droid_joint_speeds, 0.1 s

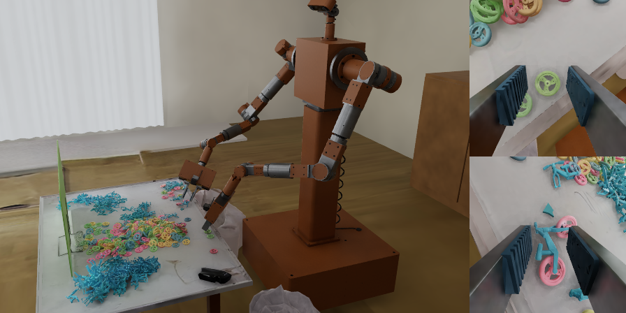R joints 126 -74 -129 -54 56 38 -61, 588 -175 39, 55 44 -71, 82 -47 33, 31. L joints -114 -88 146 -67 -14 52 -15, 575 105 36, 38 -30 -88, -61 -79 1, 37. Camera 1023 1679 930, -32 -88 -34, -94 34 0

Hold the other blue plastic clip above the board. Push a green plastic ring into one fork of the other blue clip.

[0.01, 0.04, 0.05, -0.20, -0.14, 0.15, 0.18, 0.31, 0.00, 0.00, 0.00, 0.00, 0.00, 0.00, 0.00, 0.58]
